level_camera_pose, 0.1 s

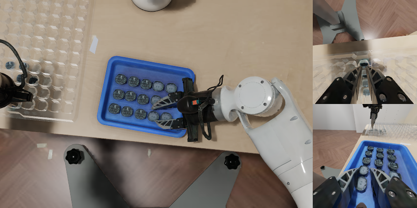R 22 847 126, -82 57 -6, -8 0 100, 33. L -323 842 166, 0 100 -2, -98 0 19, 8. Camera 869, 2 98 18, 100 -2 0
R505712282418557494492500600033 L419710291500600498402500519008

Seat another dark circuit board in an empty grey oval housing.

R505713282418557494492500600032 L419710291500600498402500519004
